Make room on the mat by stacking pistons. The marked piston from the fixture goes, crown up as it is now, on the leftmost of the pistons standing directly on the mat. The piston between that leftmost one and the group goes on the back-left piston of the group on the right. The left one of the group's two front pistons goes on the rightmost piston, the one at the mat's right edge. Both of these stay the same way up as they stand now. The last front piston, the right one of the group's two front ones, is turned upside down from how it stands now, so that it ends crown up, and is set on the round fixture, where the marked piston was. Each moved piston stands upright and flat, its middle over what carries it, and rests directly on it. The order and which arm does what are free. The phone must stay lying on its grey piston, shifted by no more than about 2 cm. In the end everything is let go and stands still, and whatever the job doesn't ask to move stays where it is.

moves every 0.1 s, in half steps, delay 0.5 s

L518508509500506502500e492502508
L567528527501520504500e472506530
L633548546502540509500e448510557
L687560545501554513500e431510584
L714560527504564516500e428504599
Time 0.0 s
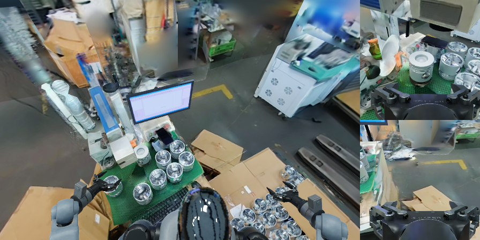C552 R632747335472559576594501534103e621718193 L407748344537555575591497458104e406718205

L715554499506566516500e433496603
L690548476506560516500e443488597
L648534463507550512500e458486578
L590518471504532507500e476490547
L536506486501512502500e491496518
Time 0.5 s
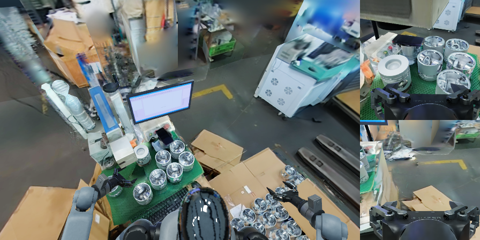C552 R632747335472559576594501534103e621718193 L441760353556558559570506428104e396719217

L507500498
hold
hold
hold
L506502500502502500500e499500506
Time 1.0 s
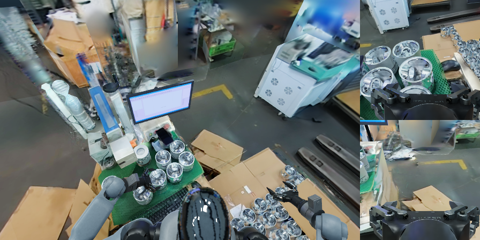C552 R632747335472559576594501534103e621718193 L472768348568562539539514409104e386717235

L526502496503510503500e490496524
L550502488505524505500e480488553
L566504482506534510500e473480576
L571512471507540514500e471466592
L568518459510546519500e472448602
L550528451508550525500e479426608
L522538444509550531500e488404606
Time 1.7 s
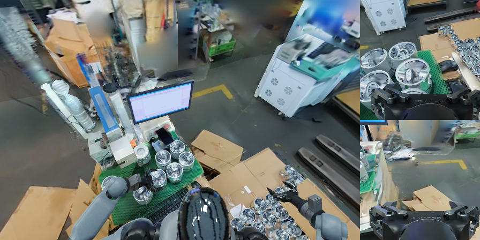C552 R632747335472559576594501534103e621718193 L477768347570562535532517407104e384715241

L487546445507548537500e499384595
L455552441504544540500e510372581
L412546457505538547500e525356556
L385534467504530549500e537352534
L364522474502524548500e547356512
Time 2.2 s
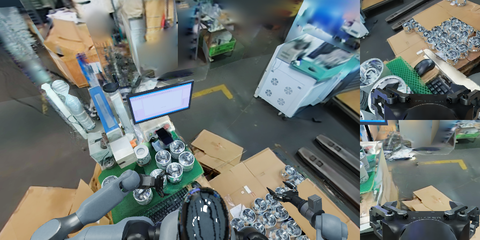C552 R632747335472559576594501534103e621718193 L490775337565575512488526404104e379699264

L355508478501516544500e552366488
L354494482502508540500e556382473
L366482485501502535500e554400464
L390478487501498529500e548422465
L416480489501498521500e536446470
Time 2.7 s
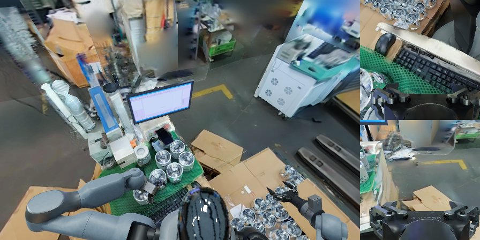C552 R632747335472559576594501534103e621718193 L468785326532595497449514415104e385666278

L451486492501498513500e522468479
L482494498e509488490
L496498499
hold
hold
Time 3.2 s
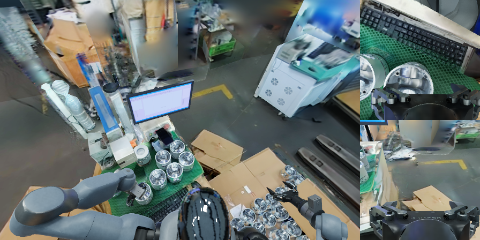C552 R632747335472559576594501534103e621718193 L437782322503600497444499417104e396643273

hold
L500510500500500500460
L500522502500502500460
L502528500500500500460
L501524502500500500460
L502522500500500498471
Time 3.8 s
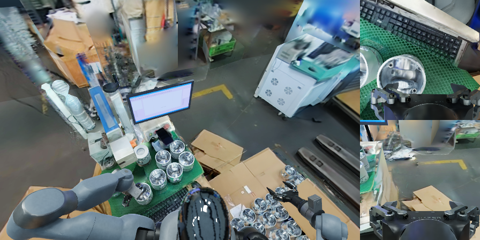C552 R632747335472559576594501534103e621718193 L435781322501600497445498417104e398640272

L501520502500500498484
L500516500
L500514502
L499514504
L501514502
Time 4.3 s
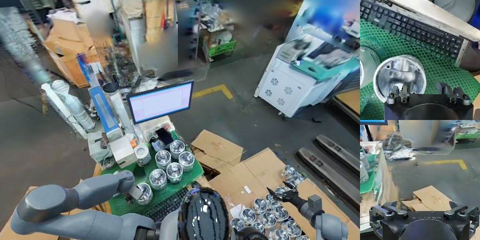C552 R632747335472559576594501534103e621718193 L435787322501600498444499417038e396644276

L501512502
L500512502
L500510502
L500510502
L500510502
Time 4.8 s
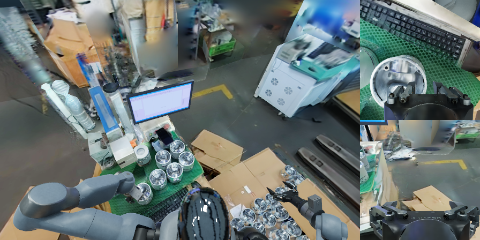C552 R632747335472559576594501534103e621718193 L435790322501600497444498417035e394647278

L500510502
L501510502
L501512502
L500512502
L500510502
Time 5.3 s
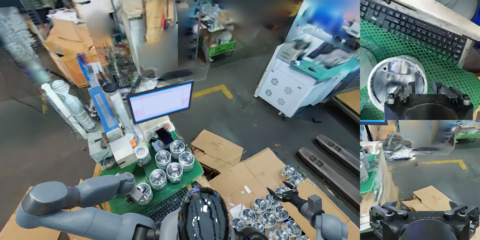C552 R632747335472559576594501534103e621718193 L435793322501600497444498417035e393649280

L500510502
L500508502
hold
hold
hold
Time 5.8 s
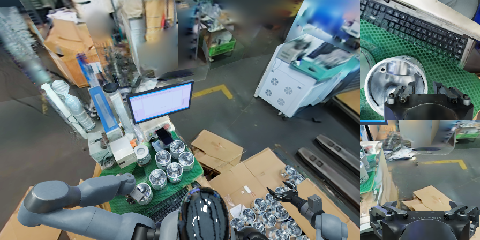C552 R632747335472559576594501534103e621718193 L435795322501600497444498417035e392651281

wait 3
L502500500500500500465
L502500500500500500465
L500500500500500500477
L500500498500500500492
L500500498500500500492
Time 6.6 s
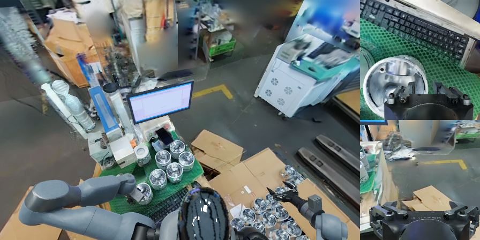C552 R632747335472559576594501534103e621718193 L435796322501600497444499417035e391652282

L500500498500500500492
hold
hold
hold
hold
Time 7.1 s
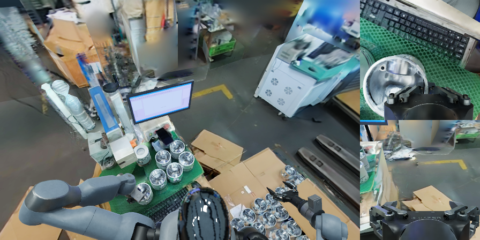C552 R632747335472559576594501534103e621718193 L435796322501600497444499417009e392650280

L500474498
L500450498
L504414507
L501392511
L505382512
L511384515
L541400525
L567414536
L584424536
L584428536
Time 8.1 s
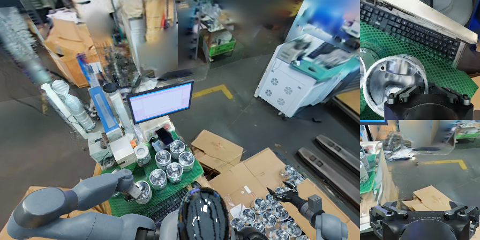C552 R632747335472559576594501534103e621718193 L435776320502600495445497417009e400638270

L583428539
L583428539
L585426540
L587426540
L552454532
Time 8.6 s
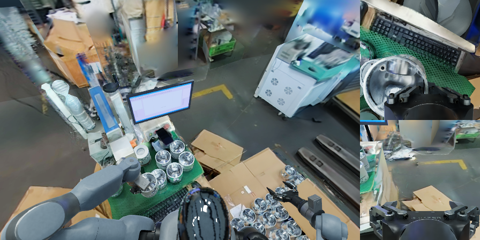C552 R632747335472559576594501534103e621718193 L452755325502600496445497417009e409629264

L515480520
L500494508
L502494507
L502494509
L502494509
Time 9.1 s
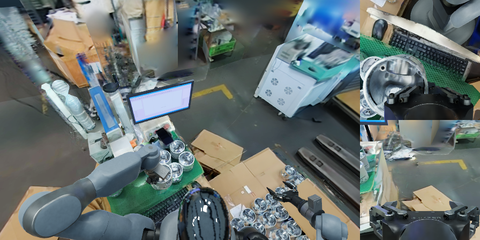C552 R632747335472559576594501534103e621718193 L472739332501600497444498417009e419622271

L502496507
L501496504
L501498502
hold
hold
hold
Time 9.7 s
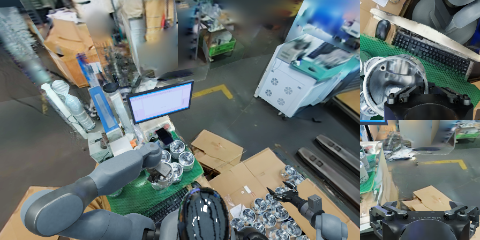C552 R632747335472559576594501534103e621718193 L471739333501600497444498417009e420621272

L501502513500496500492e503500511
L503508544500490498492e506502543
L508522584499484496492e510508583
L505540619499478496492e514520617
L496560639500472498492e515534636
L489580642500470500492e516550640
L481594631500470502492e516562634
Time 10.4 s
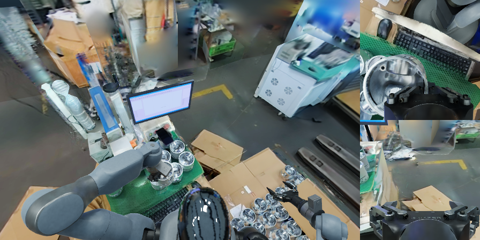C552 R632747335472559576594501534103e621718193 L472739336502600497447499415009e421622278

L476598612499474504492e514568615
L477584583499480504492e511560587
L486554548500488502492e508540551
L495522519e503516519
L501504504
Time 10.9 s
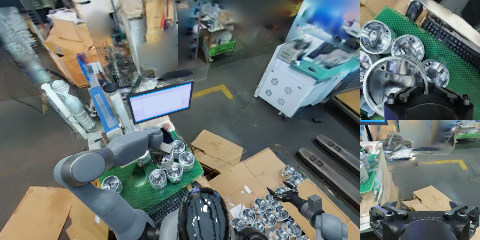C552 R632747335472559576594501534103e621718193 L470756369503600498469499405009e424630304

hold
hold
hold
hold
hold
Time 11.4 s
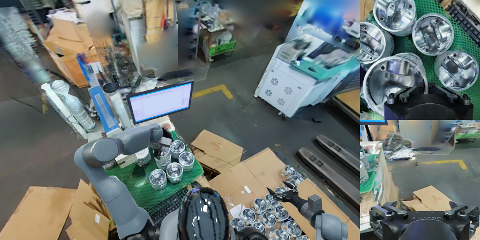C552 R632747335472559576594501534103e621718193 L466768380502600498478498402009e426639319

L500504498
L500508500
L500510500
L500510500
L500510500
L500510500
L498510500
L498510500
L498510500
L498506500
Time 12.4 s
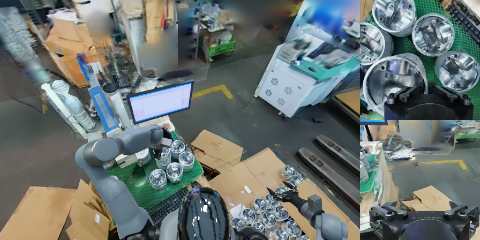C552 R632747335472559576594501534103e621718193 L467770380502600498478498402009e426640320

hold
hold
hold
hold
L498502500500500500526
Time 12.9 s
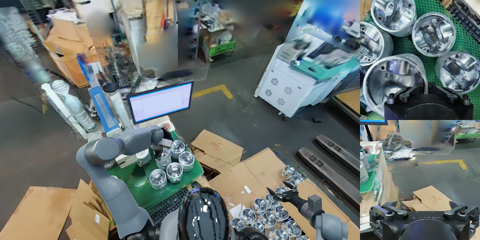C552 R632747335472559576594501534103e621718193 L467772380502600498478499402009e426641321

L498502500500500500526
L499502498498500500521
L498504491498500500506
L498504493
L498502493
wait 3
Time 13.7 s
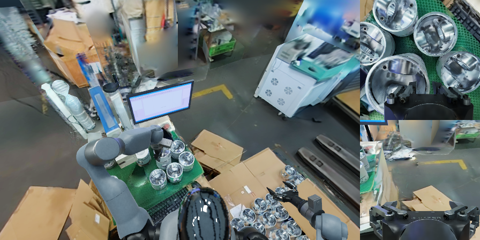C552 R632747335472559576594501534103e621718193 L467772381502600499478499403033e426641321

L500456500
L500410500
L509394488
L516404469
L524420438
L528430422
L520462447
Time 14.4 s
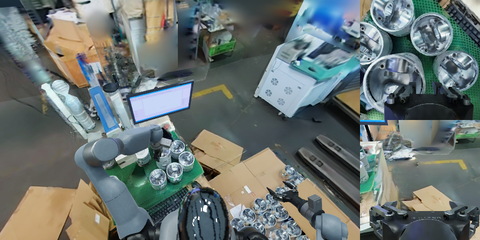C552 R632747335472559576594501534103e621718193 L466764379502600497478498403033e425638316

L509490482
hold
hold
hold
L491514496499502504500e501502504
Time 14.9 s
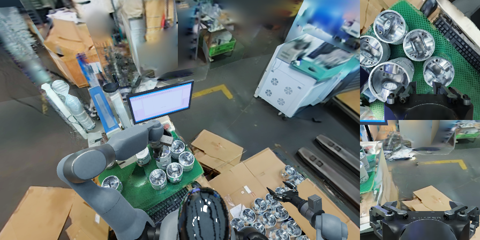C552 R632747335472559576594501534103e621718193 L471745367502600499478499403033e423629303

L468546488501510511500e498508510
L441586473503522519500e492514515
L434614450503532521500e485520519
L443622430504540517500e482524520
L462614414501544513500e483524518
L484596409497544505500e485522519
L500572418496538501500e488520515
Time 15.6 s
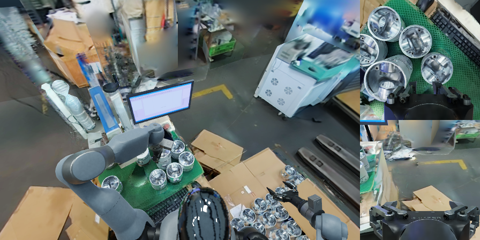C552 R632747335472559576594501534103e621718193 L464753366494600502470500405033e422630303

L506542442496522499500e492512508
L505518470498508500500e497506503
L500504494
hold
hold
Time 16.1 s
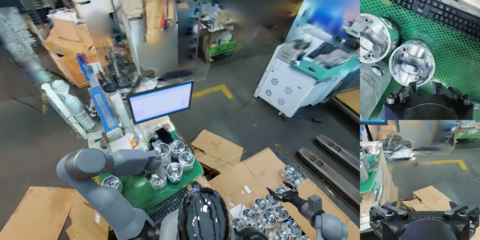C552 R632747335472559576594501534103e621718193 L456778350487599509438499422033e419635307

hold
hold
L499512504
L499524506
L497528503
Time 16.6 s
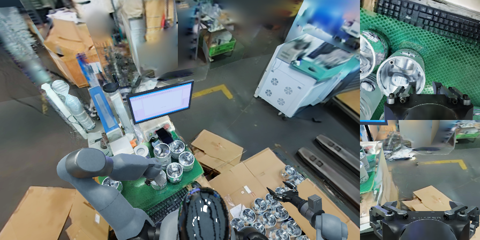C552 R632747335472559576594501534103e621718193 L457781346487599509435498424033e418637309

L497524503
L497522503
L497520503
L497516503
L497514503e515500514
L497514503e517498513
L498514501
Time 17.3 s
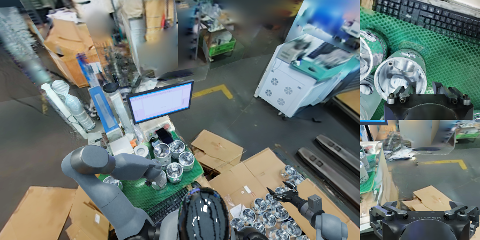C552 R632747335472559576594501534103e621718193 L457786347488599509435499424033e419639313

L498512500
L498512501
L498510501
L498510501
L498510501
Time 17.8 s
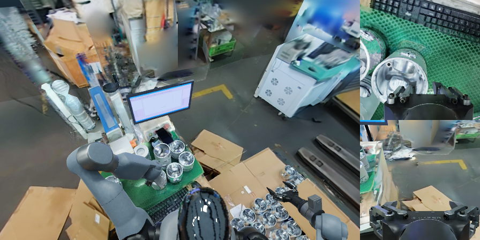C552 R632747335472559576594501534103e621718193 L456790347488599509435499424033e421641316

L498510501e516498510
L497510503e518496511
L498510501
L498512500
L498512500
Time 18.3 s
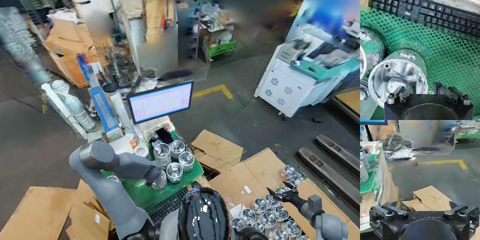C552 R632747335472559576594501534103e621718193 L456793347488599509435499424033e421642319

L498510501
L498508501
L498504501e513496505
Le514494503
hold
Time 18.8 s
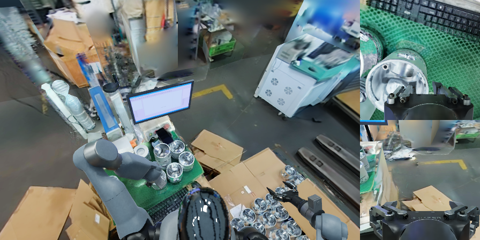C552 R632747335472559576594501534103e621718193 L456795348488599509435499424033e423643321

hold
hold
L500498502500500500467
L500500502500500500467
L500500502500500500478
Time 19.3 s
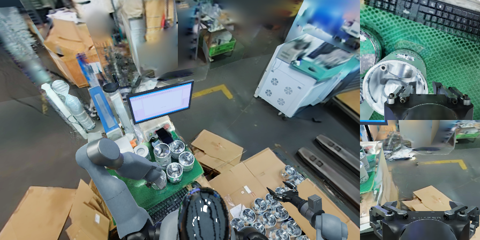C552 R632747335472559576594501534103e621718193 L456796347487599509435498424033e425643322

L502500500500500500494
L502500499500500500494
L502500499500500500494
hold
hold
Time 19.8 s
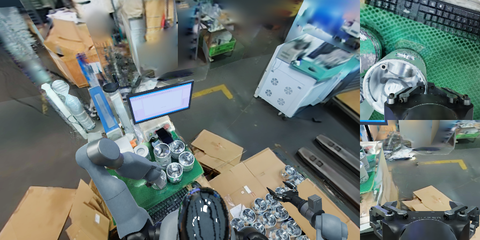C552 R632747335472559576594501534103e621718193 L455796348487599509435499424006e425642320

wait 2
L499478498
L495458497
L495420505
L498396516
L503384519
L504386517
L532398527
L561410536
L578420544506502500495
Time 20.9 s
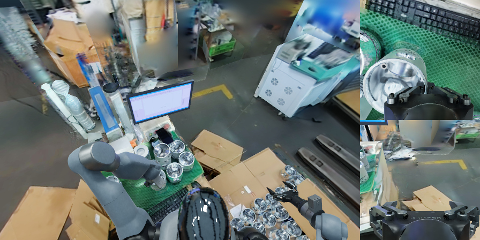C552 R632747335472559576594501534103e621718193 L455783345487599507435496424006e424635311

L581424547
L585424548
L585424548507500498494
L550450537505500497495
L516478527
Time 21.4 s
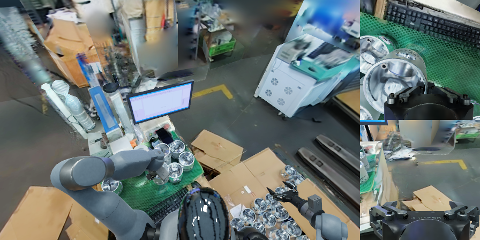C552 R632747335472559576594501534103e621718193 L465760348487599506435496424006e427624297

L497492514
L499492512
L499492512
L500492515
L501492513
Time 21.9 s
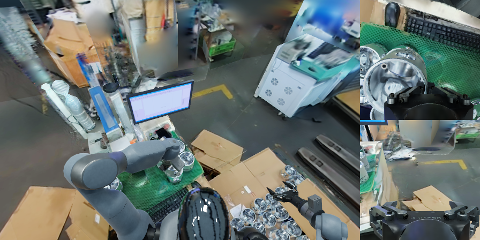C552 R632747335472559576594501534103e621718193 L480748354488599507435497424006e436620297

L500494508
L499498504
hold
hold
hold
L504502507502502500494e502504509
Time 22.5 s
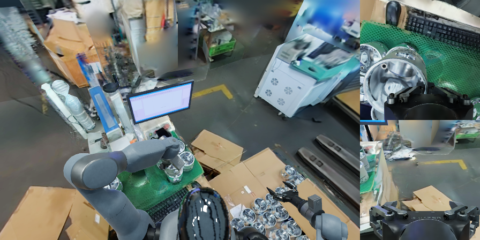C552 R632747335472559576594501534103e621718193 L480748355488599508435498424006e436620298

L518512527500510502494e503516538
L539526549497520503495e505536578
L555538568498526501494e507558603
L567550579500526500494e507576613
L572558582499524498495e506592615
L570562575497520495495e504602606
L562560565499514496494e503598587
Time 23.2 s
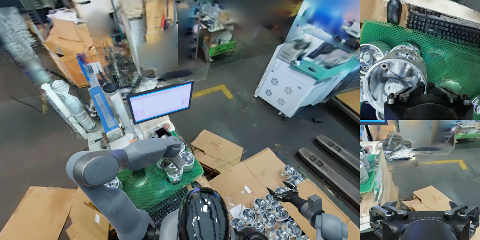C552 R632747335472559576594501534103e621718193 L483750360486599509430497429006e436625305

L545550549499508496494e502584565
L531532526e501552537
L514512510e500522515
L508502500
L507500498
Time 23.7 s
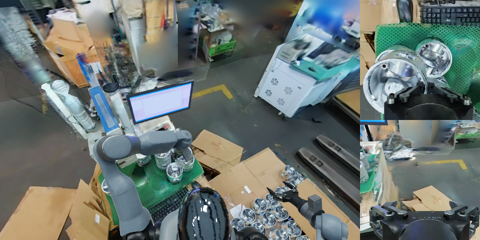C552 R632747335472559576594501534103e621718193 L498764381489599512417497445006e437643329

L507500496
L505500497
L505500497
L505500497
L503500497
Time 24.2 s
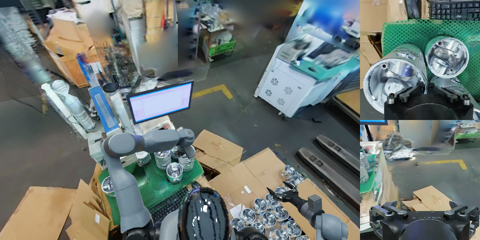C552 R632747335472559576594501534103e621718193 L501768384490599512416498446006e437652336

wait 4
L500504500
L500508500
L500510500
L500510500
L498512501
L498512501
L498512501
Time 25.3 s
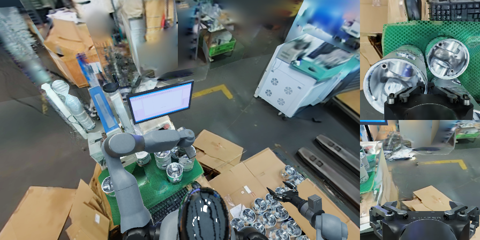C552 R632747335472559576594501534103e621718193 L502768384491599512416498446006e437653336

L498510501
L498510501
L498508501
L496506499
L496506499
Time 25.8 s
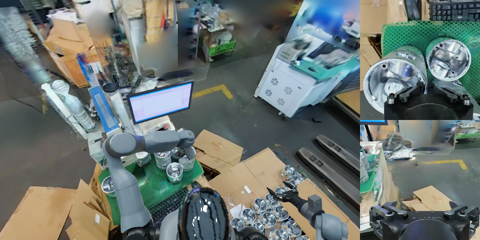C552 R632747335472559576594501534103e621718193 L502771384491599512416498446006e438654337

L496506499
L496506499
L496506499
L496506499
L496506499
L496504499500500500528
L496504499500500500528
L497504495498500501523
L498504493498500501507
L499504496
L499502496
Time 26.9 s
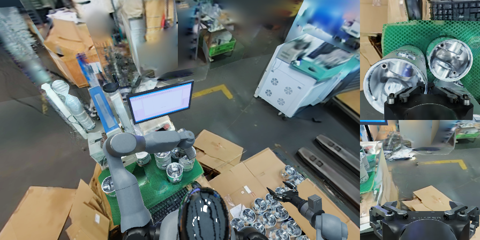C552 R632747335472559576594501534103e621718193 L503771385491599513416499446010e438654337

hold
hold
hold
hold
L503468497
